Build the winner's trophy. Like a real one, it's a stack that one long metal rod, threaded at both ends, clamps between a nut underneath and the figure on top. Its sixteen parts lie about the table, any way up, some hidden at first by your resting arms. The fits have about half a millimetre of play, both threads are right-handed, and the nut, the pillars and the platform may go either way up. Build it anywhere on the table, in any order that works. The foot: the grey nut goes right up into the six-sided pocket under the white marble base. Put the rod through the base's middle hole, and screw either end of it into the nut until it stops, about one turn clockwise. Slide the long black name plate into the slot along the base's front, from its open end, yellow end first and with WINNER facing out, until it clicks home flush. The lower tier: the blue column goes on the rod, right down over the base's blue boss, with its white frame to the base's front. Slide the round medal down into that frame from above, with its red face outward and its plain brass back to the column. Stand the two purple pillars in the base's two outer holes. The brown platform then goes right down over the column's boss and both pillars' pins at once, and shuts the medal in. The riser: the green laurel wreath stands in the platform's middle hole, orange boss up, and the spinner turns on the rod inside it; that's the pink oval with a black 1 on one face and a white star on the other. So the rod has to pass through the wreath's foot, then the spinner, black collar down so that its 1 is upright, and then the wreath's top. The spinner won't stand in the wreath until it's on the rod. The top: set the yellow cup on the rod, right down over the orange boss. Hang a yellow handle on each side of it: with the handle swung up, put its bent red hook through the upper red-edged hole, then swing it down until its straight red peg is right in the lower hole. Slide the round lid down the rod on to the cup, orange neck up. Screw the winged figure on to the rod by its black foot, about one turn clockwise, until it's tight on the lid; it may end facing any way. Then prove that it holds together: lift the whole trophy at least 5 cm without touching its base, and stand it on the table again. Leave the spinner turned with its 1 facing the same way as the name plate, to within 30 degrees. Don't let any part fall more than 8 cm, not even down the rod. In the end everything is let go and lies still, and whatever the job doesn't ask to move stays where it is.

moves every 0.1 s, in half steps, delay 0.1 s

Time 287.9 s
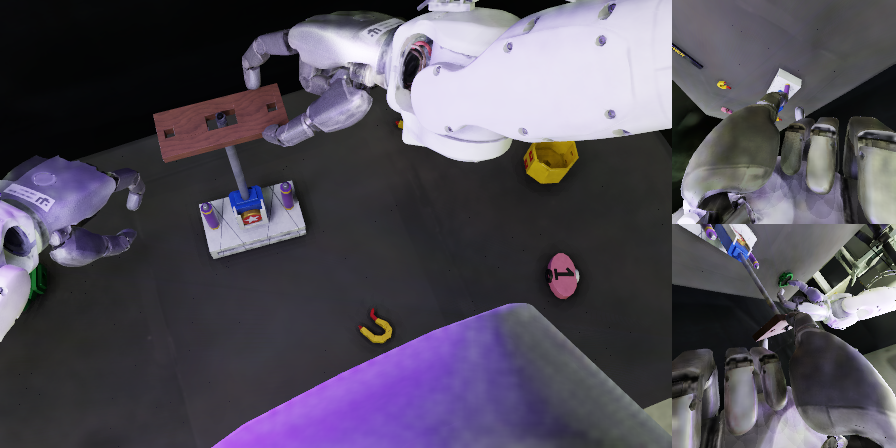C568 R484629335431570481527501404046e578549292 L441661318517598514503485599023e408594214

hold
R500512500
R500524500
R500528500
R500528500
R500528500
R500528500
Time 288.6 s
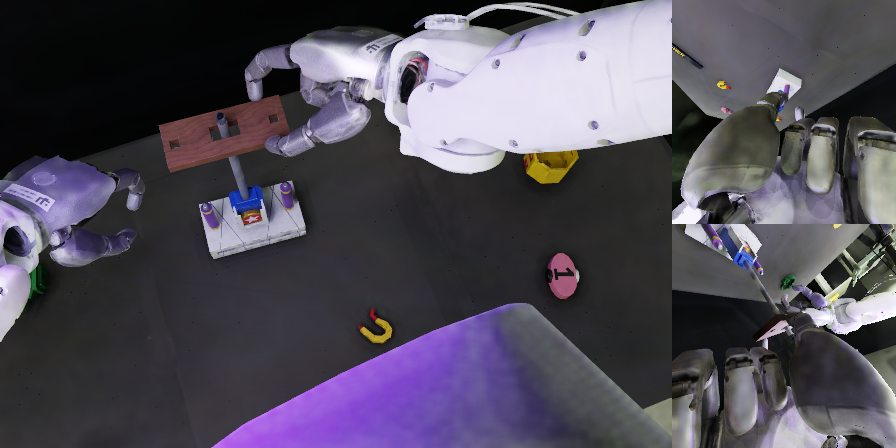C568 R484635335431570481527501404046e577552293 L441661318517598514503485599023e408594214

R500528500
R501530498
R501522498
R500522500
R500526500
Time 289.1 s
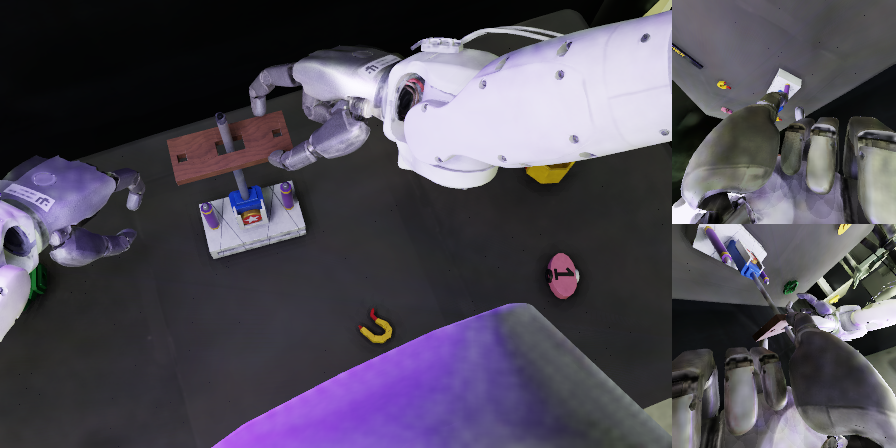C568 R484643335431570481527501404046e574557296 L441661318517598514503485599023e408594214

R499530497
R498528499
R500528500
R500522500
R500522500
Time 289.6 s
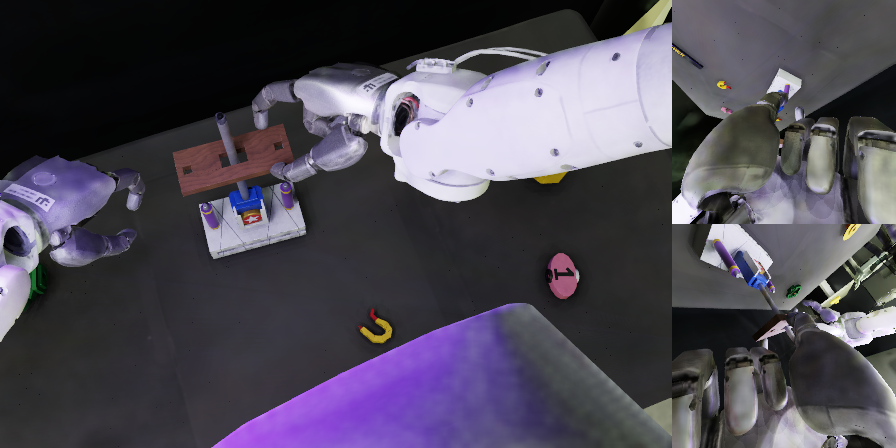C568 R484649335431570481527500404046e573561297 L441661318517598514503485599023e408594214

R500526500
R501528498
R501528498
R500528500
R500522500
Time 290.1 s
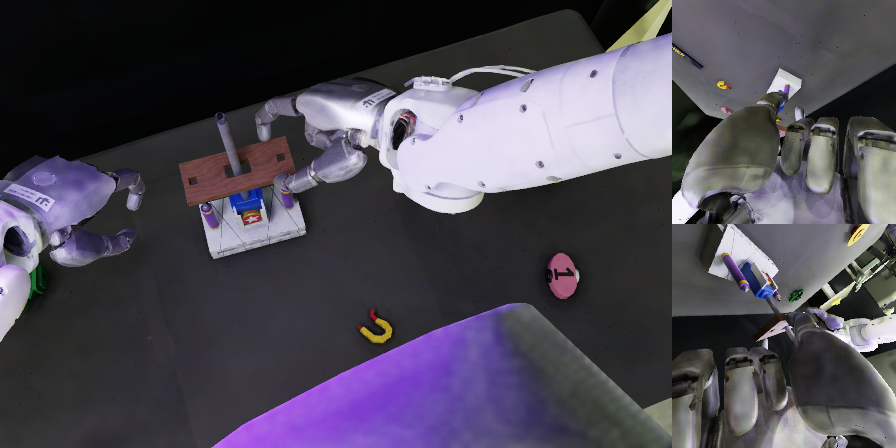C568 R484656335431570481527501404046e571566299 L441661318517598514503485599023e408594214

R498520499
R498520499
R501518498
R501516498
R500516500
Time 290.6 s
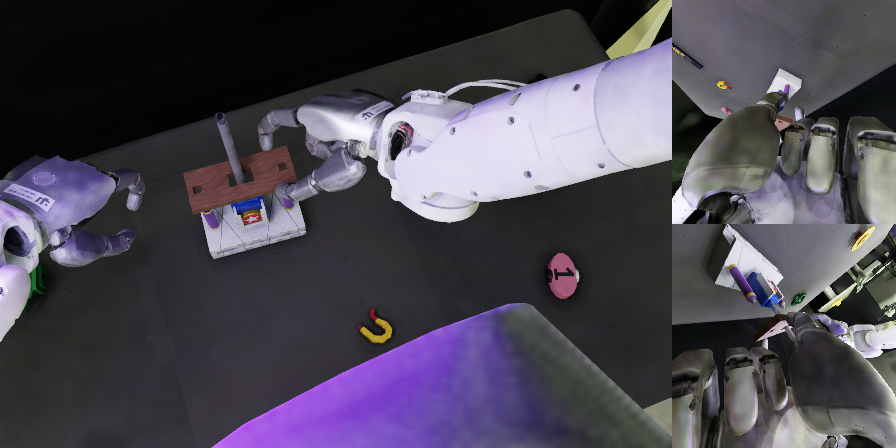C568 R484661335431570481527501404046e570569300 L441661318517598514503485599023e408594214

R500514500
R500512500
R498512499
R498510499
R500508500
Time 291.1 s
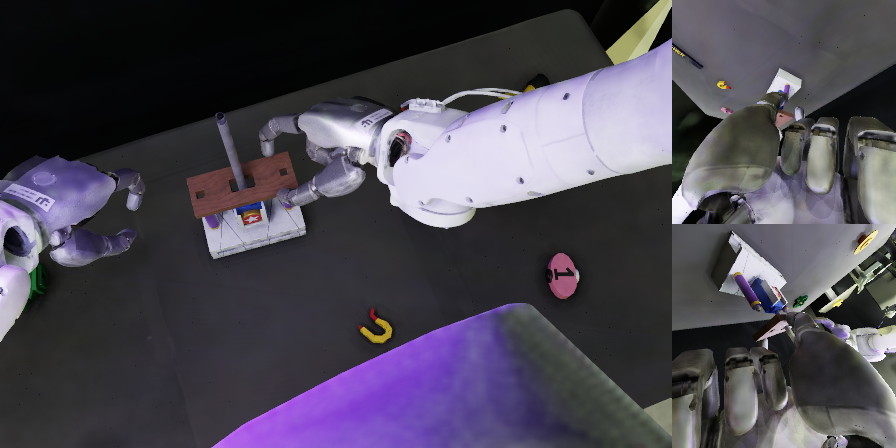C568 R484664335431570481527500404046e569572300 L441661318517598514503485599023e408594214

R500508500
R500508500
R500506500
R498506499
R498508499
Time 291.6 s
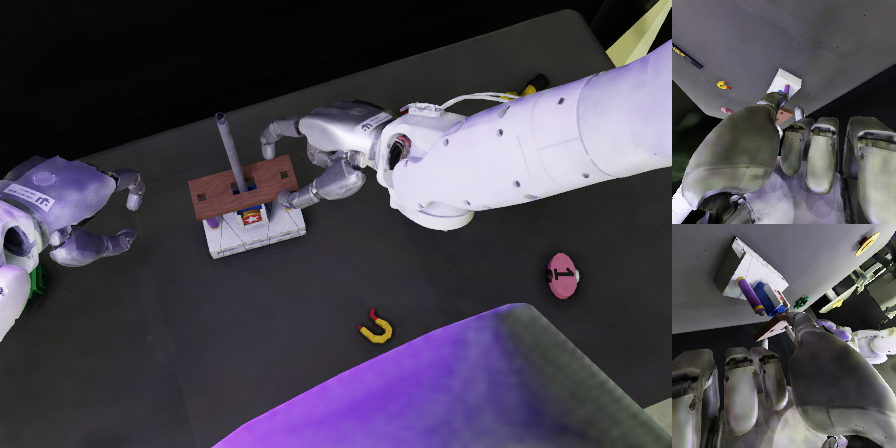C568 R484666335431570481527500404046e568574300 L441661318517598514503485599023e408594214

R501508498
R501506498
R500506500
R500508500
R500508500
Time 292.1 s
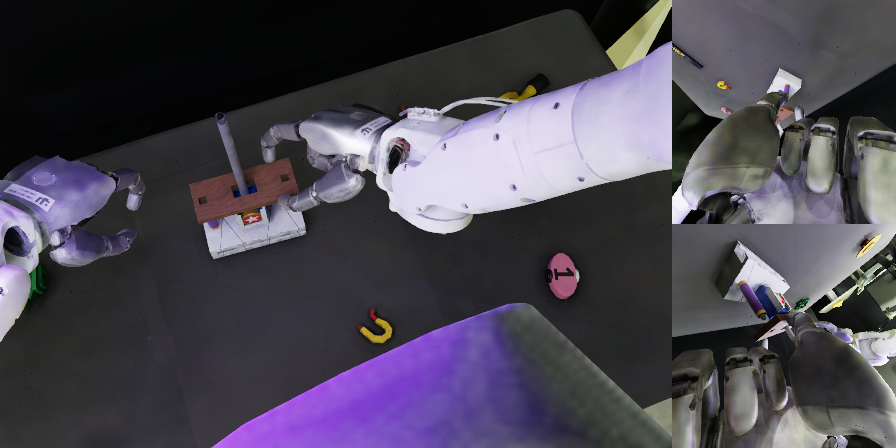C568 R484668335431570481527500404046e568575301 L441661318517598514503485599023e408594214

R500506500
hold
hold
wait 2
R498502499499502502490
R498506499498502504490
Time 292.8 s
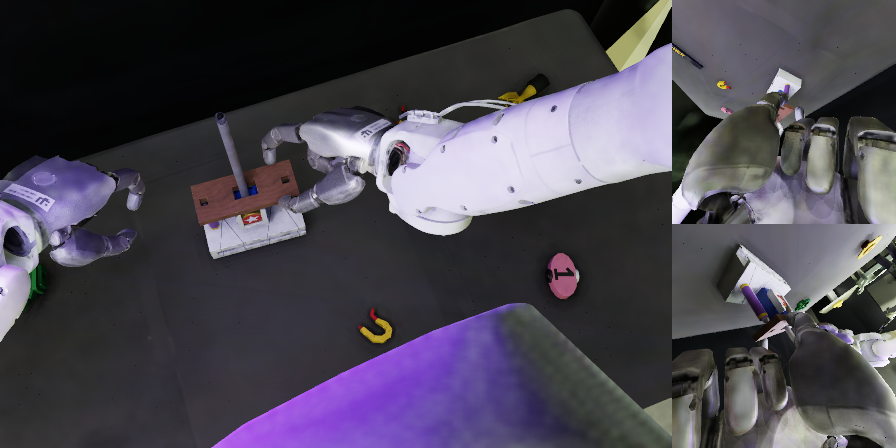C568 R484669335431570481527501404046e568576301 L441661318517598514503485599023e408594214

R499506502498500504490
R499506502
R500506500
R501506498
R500504500
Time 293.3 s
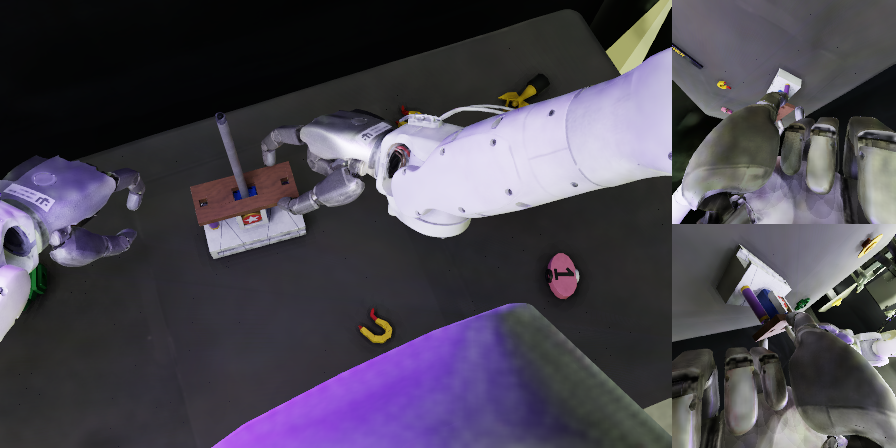C568 R484670335430568481527500404046e568578301 L441661318517598514503485599023e408594214

R500504500
R498506499
R498506499
R500504500
R500504500
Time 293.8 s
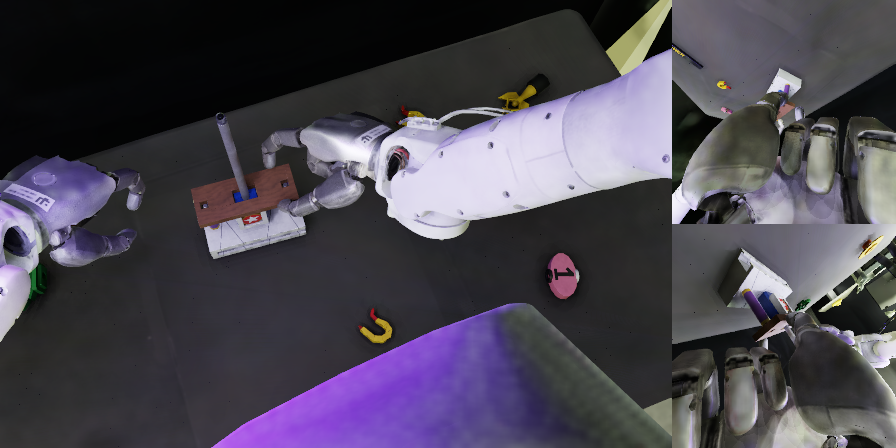C568 R484672335430568481527500404046e567579301 L441661318517598514503485599023e408594214

R500506500
hold
hold
R500500500
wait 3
R500500500500500500520
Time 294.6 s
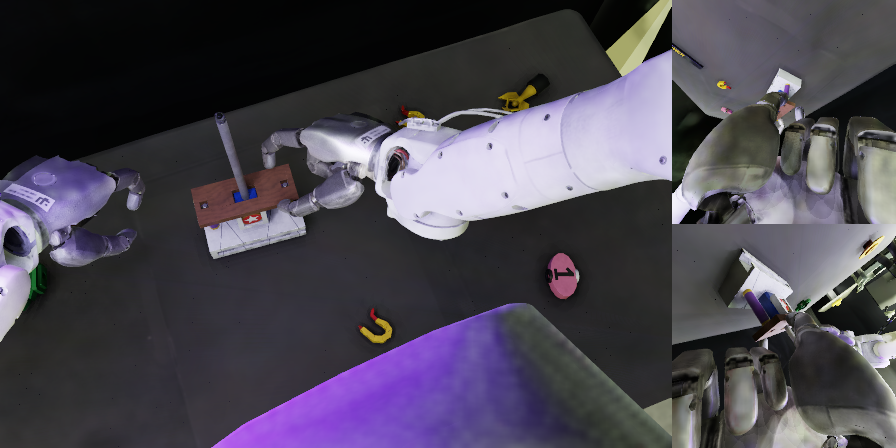C568 R484672335429568481527501404046e567580301 L441661318517598514503485599023e408594214

R500500500500500500520
R500500500500500500518
hold
hold
hold
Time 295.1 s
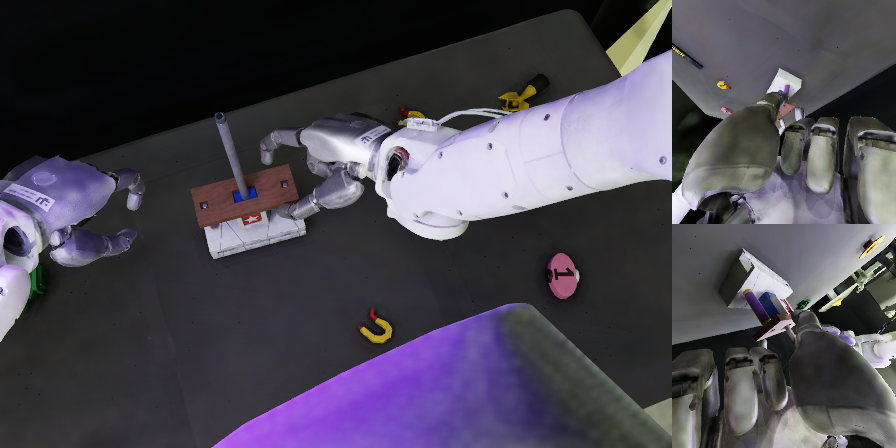C568 R484671335430568481527500404061e570576301 L441661318517598514503485599023e408594214

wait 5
R523478504
R546456510
R557442506502500501512
R560438494500500500512
R534462498500500500507
R508490501
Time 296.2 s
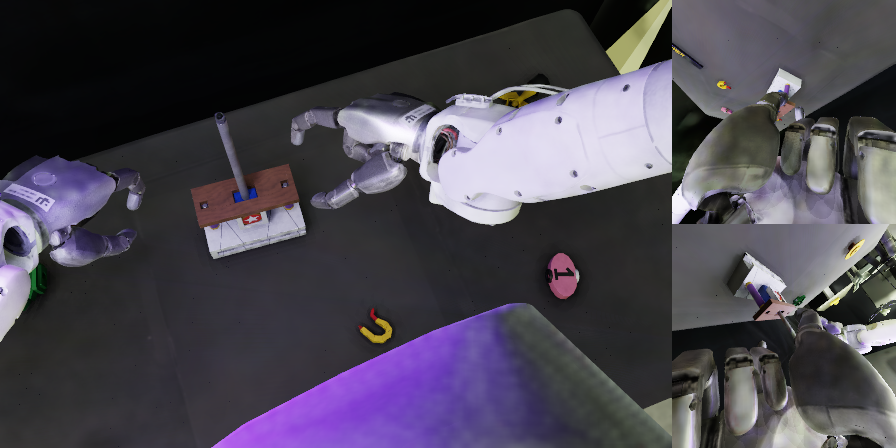C568 R496660335430568481527500404072e579568299 L441661318517598514503485599023e408594214

hold
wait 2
R516502507503502497500e507498499
R567508526509506491500e531490494
R632516547515512482500e560482488
R686524550515516476500e584480479
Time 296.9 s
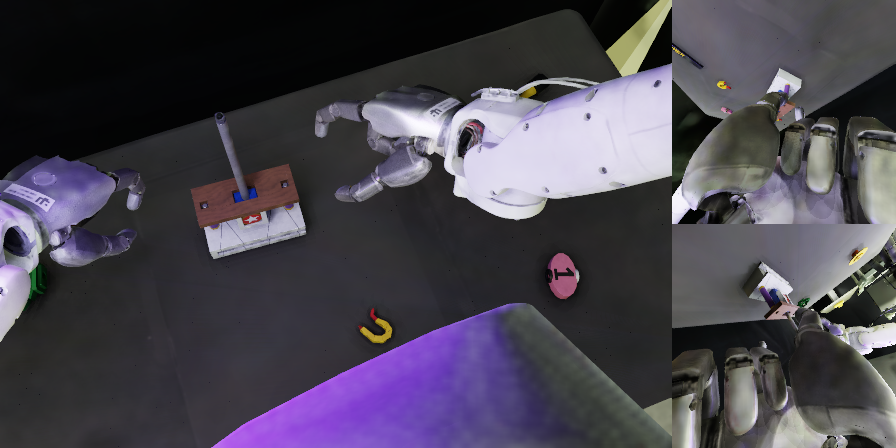C568 R516663341436576489522505403072e589566296 L441661318517598514503485599023e408594214

R720530534514520474500e603480468
R734536503511522476500e613488455
R725544464505522480500e618498444
R693552428498520486500e612510437
R649556401494518493500e600522435
